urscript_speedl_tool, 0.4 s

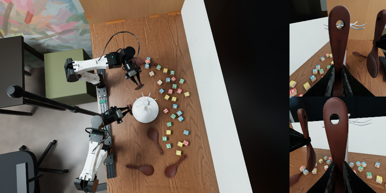R -91 897 97, 89 3 45, 45 4 -89, 14. L -33 896 237, 47 10 -88, -88 4 -47, 13. Camera 1261, 0 98 18, 100 0 0

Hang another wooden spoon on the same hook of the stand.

speedl(in_tool([-0.020, 0.035, 0.024, -0.15, -0.02, -0.04]), a=5) # right
rq_move(255) # right
speedl(in_tool([-0.024, 0.018, 0.070, -0.25, -0.02, -0.10]), a=5) # left
rq_move(255) # left
